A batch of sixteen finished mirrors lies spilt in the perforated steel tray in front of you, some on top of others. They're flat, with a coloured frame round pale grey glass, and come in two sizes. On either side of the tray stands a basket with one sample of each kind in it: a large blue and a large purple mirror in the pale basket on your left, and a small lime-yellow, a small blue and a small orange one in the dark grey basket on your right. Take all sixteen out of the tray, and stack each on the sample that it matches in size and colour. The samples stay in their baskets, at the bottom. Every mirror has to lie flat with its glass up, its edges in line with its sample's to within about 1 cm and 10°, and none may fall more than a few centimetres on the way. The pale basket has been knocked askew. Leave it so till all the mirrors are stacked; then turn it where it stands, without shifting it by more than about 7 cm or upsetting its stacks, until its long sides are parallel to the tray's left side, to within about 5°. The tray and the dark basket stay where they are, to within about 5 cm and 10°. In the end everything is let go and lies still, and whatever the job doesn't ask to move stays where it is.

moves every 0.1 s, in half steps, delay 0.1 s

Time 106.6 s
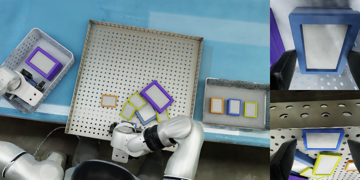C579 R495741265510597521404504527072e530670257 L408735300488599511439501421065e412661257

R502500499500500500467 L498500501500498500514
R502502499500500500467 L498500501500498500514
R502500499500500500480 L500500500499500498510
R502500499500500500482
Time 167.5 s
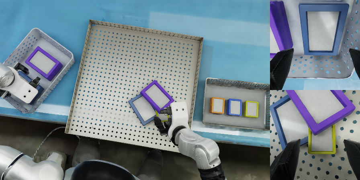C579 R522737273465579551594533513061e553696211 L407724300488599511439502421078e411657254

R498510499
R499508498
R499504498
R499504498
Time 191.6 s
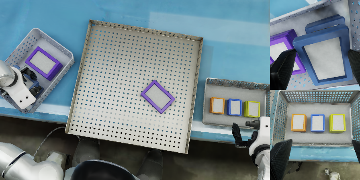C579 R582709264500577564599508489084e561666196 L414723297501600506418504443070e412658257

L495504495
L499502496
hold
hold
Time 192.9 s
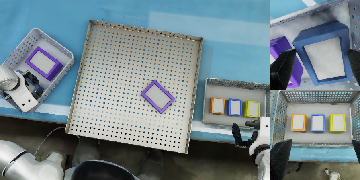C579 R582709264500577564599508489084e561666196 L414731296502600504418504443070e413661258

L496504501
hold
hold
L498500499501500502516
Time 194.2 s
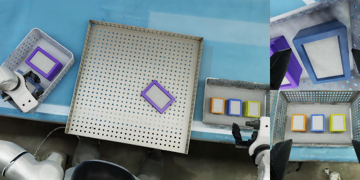C579 R582709264500577564599508489084e561666196 L412730296499600504418502442084e412660257

L507454504
L509452504
L511454503
L512470505
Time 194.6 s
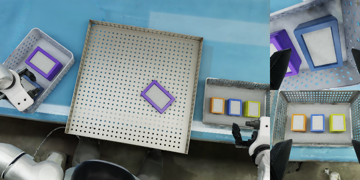C579 R582709264500577564599508489085e561666196 L412723296499600504419501442084e412658256

L512486505
L510494506
L508496506
L508496506
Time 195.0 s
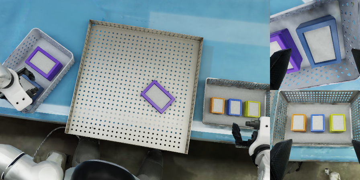C579 R582709264500577564599508489085e561666196 L412721295499600504418502442084e411657256

L508496506
L508496506
L505498505
hold
hold
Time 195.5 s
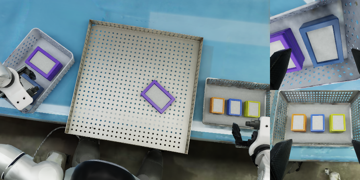C579 R582709264500577564599508489085e561666196 L413721296500600505418503442084e412657256

hold
L524494506498500494500
L547488514499498490500
L567484519498498486500
L574484522496496485500
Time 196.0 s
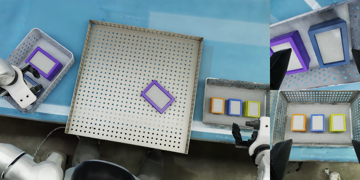C579 R582709264500577564599508489085e561666196 L420719298505600504419506442084e413657257

L578486520494496485500
L577486519494494485500
L578492514494494485500
L580496512492494486500
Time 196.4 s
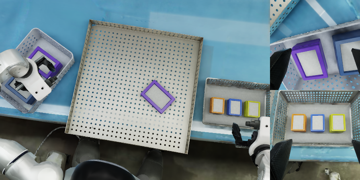C579 R582709264500577564599508489085e561666196 L433717301513599501421511440084e416658261

L581504509490494486500
L581506509490494486500
L579512508491492488500
L579512508491492490500
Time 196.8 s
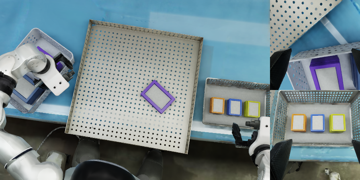C579 R582709264500577564599508489085e561666196 L447719302521598494424512437084e420660266

L579514508491490490500
L578514506491490490500
L578514506492490492500
L578514506492490492500
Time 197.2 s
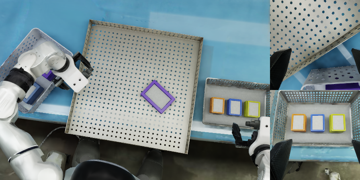C579 R582709264500577564599508489085e561666196 L461723302526596488427511432084e426663270

L578512504492488494500
L576512505492488494500
L577510502493488496500e540524516
L579510500493488496500
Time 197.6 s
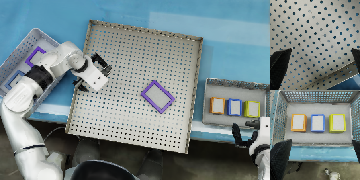C579 R582709264500577564599508489085e561666196 L475727302530594484431509428084e434667274

L574508499493486498500
L572510497494486500500
L575508494493486498500
L579504493495486497500
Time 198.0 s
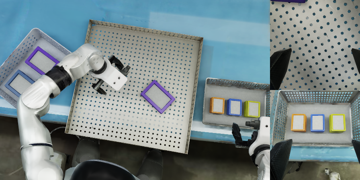C579 R582709264500577564599508489085e561666196 L489730299532593480437505423084e442671276

L577502492495486497500
L576502490496486499500
L575502488496484499500
L574500489498484499500
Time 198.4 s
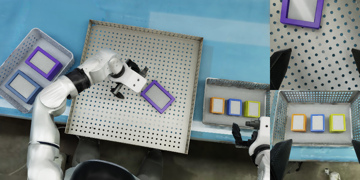C579 R582709264500577564599508489085e561666196 L502732296534592479443502418084e451673276

L548498495500488500500
L540496495500490500500
L542496493500490500500
L546496488499492498500
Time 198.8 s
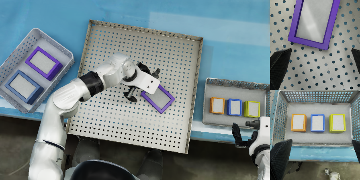C579 R582709264500577564599508489085e561666196 L511733294535591479449500414084e458675275

L532496496502494499500
L526494497502496499500
L526494495502496499500
L524494496
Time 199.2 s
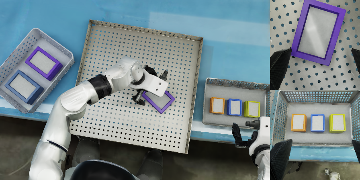C579 R582709264500577564599508489085e561666196 L515734292536591479452499412084e462675274

L522494496502496499500
L520494497
L519494495
L520494497502498499500
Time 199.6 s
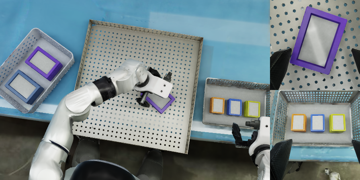C579 R582709264500577564599508489085e561666196 L518734291537591480454499411084e465676273

L516494498
L511494501
L507492502
L506492500
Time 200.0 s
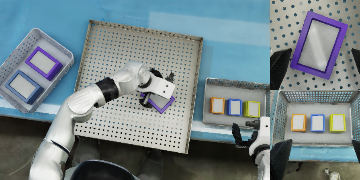C579 R582709264500577564599508489085e561666196 L519734290537591480456498410084e466676273

L506492500
L504492501
L504496499
hold
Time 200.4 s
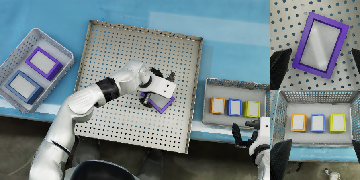C579 R582709264500577564599508489085e561666196 L520733290537591481456499410084e466675272

hold
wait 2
L502516499502500499500
L502534499503500497500
L501540502
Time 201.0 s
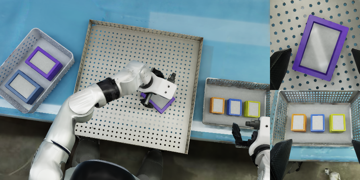C579 R582709264500577564599508489085e561666196 L521735290538590481455500411084e467676272

L495538503
L495526503
L494522502
L494514502
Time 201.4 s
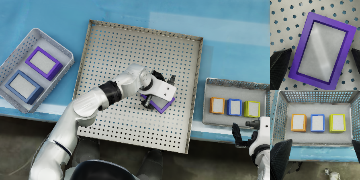C579 R582709264500577564599508489085e561666196 L522739290539590482455502410084e469679270

L492512502
L494508500
L493508498
L493508496499502502467
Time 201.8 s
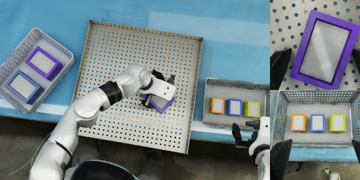C579 R582709264500577564599508489085e561666196 L522740291540590483456502410084e469679270

L493508496499502502467
L494508500501500502481
L496508499501500502482
L496506499501500502482
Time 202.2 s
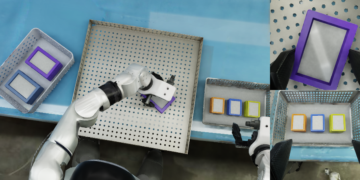C579 R582709264500577564599508489085e561666196 L521740290539590482455502411071e469679270

L496506499499500502482
L496498499
L496490499
L496476499
L500464500
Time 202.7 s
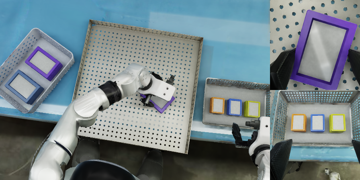C579 R582709264500577564599508489085e561666196 L520739291538591482455501411063e468678271

L505456497500500500489
L511454495
L509466495
L500500500500500500500
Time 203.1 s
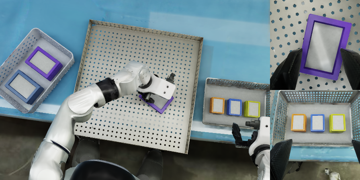C579 R582709264500577564599508489085e561666196 L520733291536592483455501411053e466676273

L500500500
hold
L502494501
L504492501
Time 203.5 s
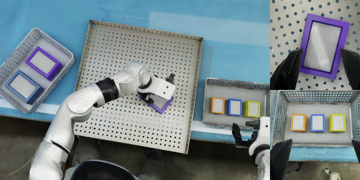C579 R582709264500577564599508489085e561666196 L519734291536592482455500411053e466675273

L504492501
L496492507505508505512
L490490511508512508512
L487492514511516511507
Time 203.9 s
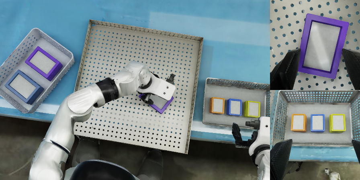C579 R582709264500577564599508489085e561666196 L518734291533593483452501412063e466675273

L492492508508512508500
L490494509512514513521
L490494509516520521521
L495494505519522526511
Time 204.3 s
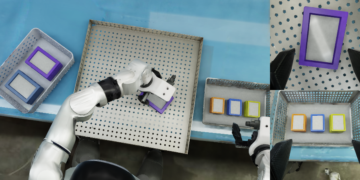C579 R582709264500577564599508489085e561666196 L517733292523596486444502417083e469673272

L501496502520518528500
L501498502513510519500
L496498509508502508500
L495496512
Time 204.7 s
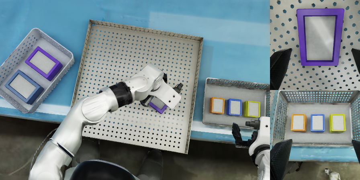C579 R582709264500577564599508489085e561666196 L517733291511599493436501423084e474672270

L500496506
L501496504
L501496504
hold
hold
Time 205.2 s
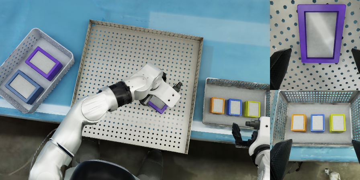C579 R582709264500577564599508489085e561666196 L517733292511599493436502423084e474672270

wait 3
L493506506
L486514510
L484524510499500502500
L484534509
L489536507
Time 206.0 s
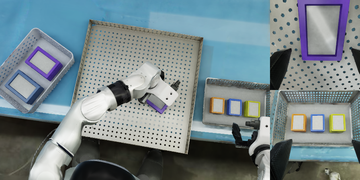C579 R582709264500577564599508489085e561666196 L515735294511599494436502423084e474673269

L491534505
L494526502
L493520504
L494512502
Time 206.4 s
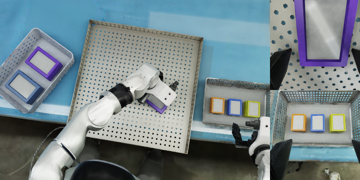C579 R582709264500577564599508489085e561666196 L515740294511599494436502423084e477677266

L494508500
L494506500e493502504
L495508495e493502506
L497506495498500501467e491502506
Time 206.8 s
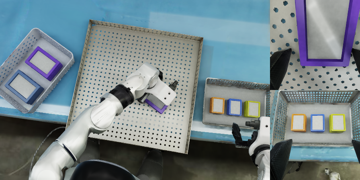C579 R582709264500577564599508489085e561666196 L515740295510599494437502423084e478677265

L497504497498500501467e491500506
L499502498500500500481
L499502498500500500487
L499502498500500500487
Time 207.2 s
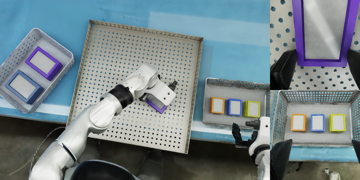C579 R582709264500577564599508489085e561666196 L514740295510599494437502423065e477678266

L499502498500500500487
L499494498
L499486498
L501472498
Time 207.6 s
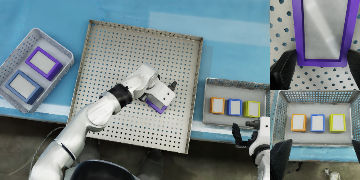C579 R582709264500577564599508489085e561666196 L513740294509599493437501422065e476677267

L506460498
L508454500
L511454495
L509468495
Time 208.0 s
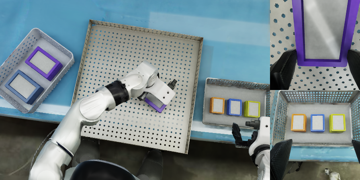C579 R582709264500577564599508489085e561666196 L513734295509599494437501423065e472674270

L508480498
L508488500
L507488502
L509488502
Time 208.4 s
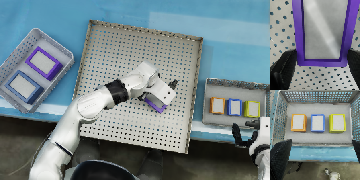C579 R582709264500577564599508489085e561666196 L513733294508599494436501423065e472672271

L509488502
L505492503
L502496501
L502498501
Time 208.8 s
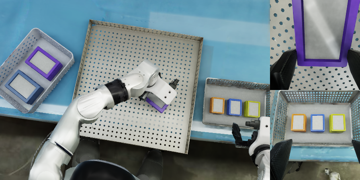C579 R582709264500577564599508489085e561666196 L514732294510599494437502423065e472672271

L501498502
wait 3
L495498512506486500490
L488496526513474501490
L482494534518464499490
L479494537520460499490
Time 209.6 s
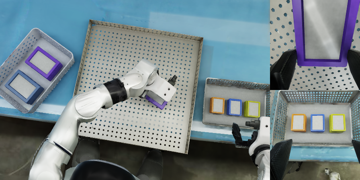C579 R582709264500577564599508489085e561666196 L512731298510599501446507416065e470671272

L477492537520458499490
L476492535520458499490
L472494536520458497490
L471494537521458494490
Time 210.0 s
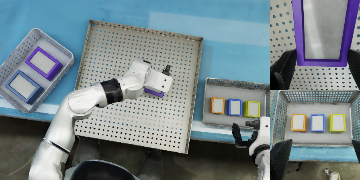C579 R582709264500577564599508489085e561666196 L507729306510598517469519407065e467670274

L468496535519458493490
L468496535518458491490
L467496538518458489490
L467496540517458487490
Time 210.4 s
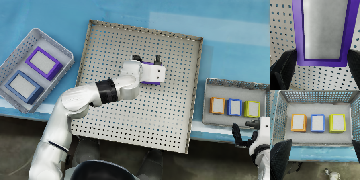C579 R582709264500577564599508489085e561666196 L501728312508595530495531405065e463672274

L465494540519458485490
L465494540519460485490
L463492541516460483490
L466490542516460483490
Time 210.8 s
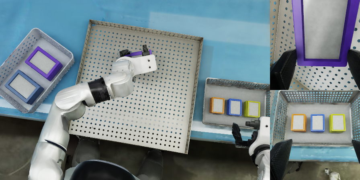C579 R582709264500577564599508489085e561666196 L494727319507590542522540411065e459676274

L463490541516458483490
L461492541516458483490
L459492540516458483490
L457490541516458483490
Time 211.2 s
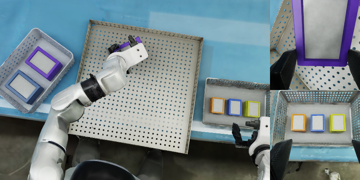C579 R582709264500577564599508489085e561666196 L487727325505586551548543423065e457681273

L456488537514458484490
L454488537514458484490
L453488533512458484490
L452488529512458484490
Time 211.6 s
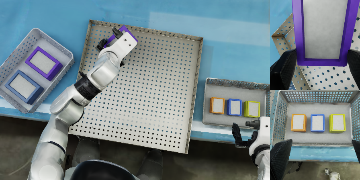C579 R582709264500577564599508489085e561666196 L480725331499582557570541442065e456684272

L451486528512458484490
L449486524510456485490
L448484522508456485490
L445484519507456486490
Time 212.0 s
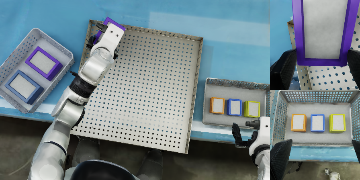C579 R582709264500577564599508489085e561666196 L472723334493579560587535465065e456686271

L444484515505456488490
L445482513505456488490
L447480510505456488490
L444478509505456488490
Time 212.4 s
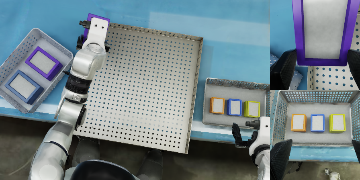C579 R582709264500577564599508489085e561666196 L463721336483580558596527490065e457686271

L443478505503456487490
L442478501501456487490
L441480497499456488490
L440482491497458488490e489488507
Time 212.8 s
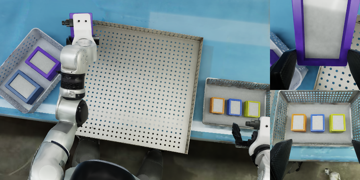C579 R582709264500577564599508489085e561666196 L454719335476583551597517517065e458684272

L439486487495458489490e486490508
L444486486494460485490
L447488479494460485490
L441492474492460486490
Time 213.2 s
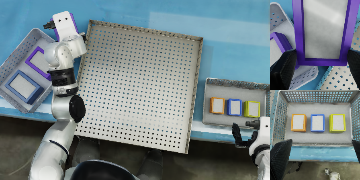C579 R582709264500577564599508489085e561666196 L444718331472588539591511541065e456681274

L440494469490460486490
L439494467490460484490
L442498462487462483490
L443502459487464483490
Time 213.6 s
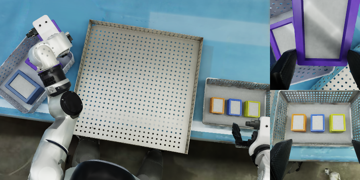C579 R582709264500577564599508489085e561666196 L435718325475594525579504561065e454679275

L462502473491476490490
L468504473492480492490
L472504474492482492490
L472504472492482492490
